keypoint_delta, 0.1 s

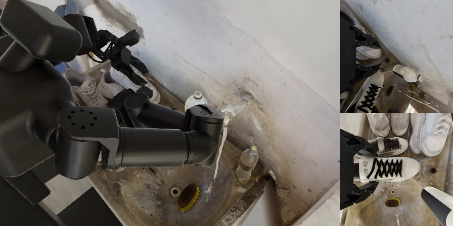R -153 1033 608, -1 100 1, 79 1 -62, 87. L -102 946 850, 62 79 -2, -4 0 -100, 55. Camera 1137, 0 82 58, 100 0 0

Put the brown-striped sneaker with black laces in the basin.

R532502477528499476463501526 L500500500500500495500500504
